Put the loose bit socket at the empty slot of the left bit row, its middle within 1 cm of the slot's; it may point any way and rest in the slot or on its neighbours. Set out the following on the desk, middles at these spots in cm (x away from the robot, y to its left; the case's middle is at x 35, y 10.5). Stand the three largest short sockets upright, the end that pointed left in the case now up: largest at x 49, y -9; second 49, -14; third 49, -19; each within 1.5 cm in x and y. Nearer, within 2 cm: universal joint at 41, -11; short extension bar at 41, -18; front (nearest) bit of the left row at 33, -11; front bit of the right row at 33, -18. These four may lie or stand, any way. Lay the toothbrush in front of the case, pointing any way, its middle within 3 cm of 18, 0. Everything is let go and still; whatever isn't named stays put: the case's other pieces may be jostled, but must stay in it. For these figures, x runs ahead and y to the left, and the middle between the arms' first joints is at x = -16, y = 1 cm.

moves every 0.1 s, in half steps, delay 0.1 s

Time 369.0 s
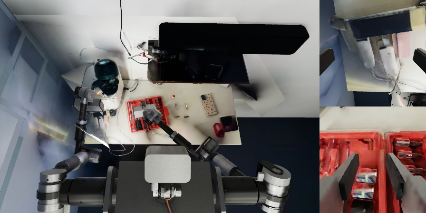C564 R472797400482568571598504520028e560759301 L397781373499600502600501500082e391764305

R493508495
Re505498509
Re506498511
hold
hold
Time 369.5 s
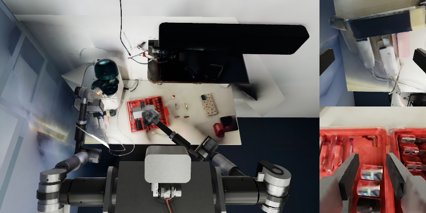C564 R470798399482568571598504520028e560758301 L397781373499600502600501500082e391764305

hold
R500508500
R498514501
R500508500
R500502500e507498510
Re506498511
